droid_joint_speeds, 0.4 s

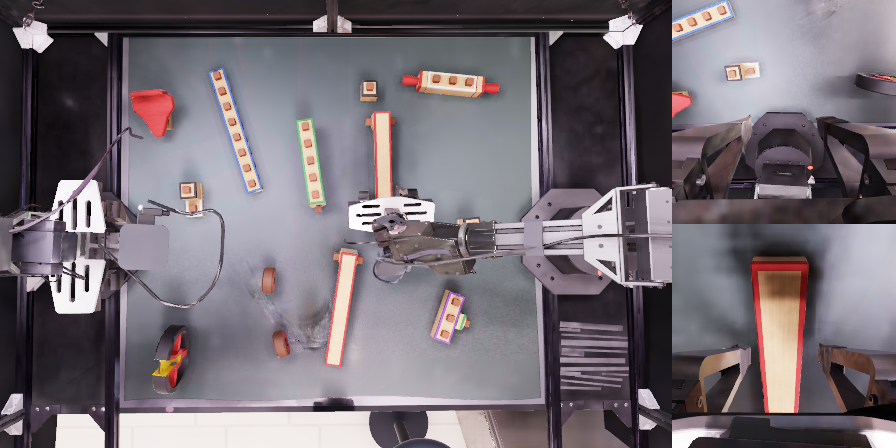R joints 1 16 26 -33 52 -69, 94 -100 23, 41 2 -91, -4 100 1, 52. L joints -3 -33 23 1 97 -5, -1 284 268, -1 -3 -100, -100 1 1, 54. Camera 0 -1 846, 4 -1 -100, -1 -100 1

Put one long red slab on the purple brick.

[0.00, 0.00, 0.00, 0.00, 0.00, 0.00, 0.00, 0.00, -0.01, 0.01, 0.00, -0.01, 0.00, 0.00]
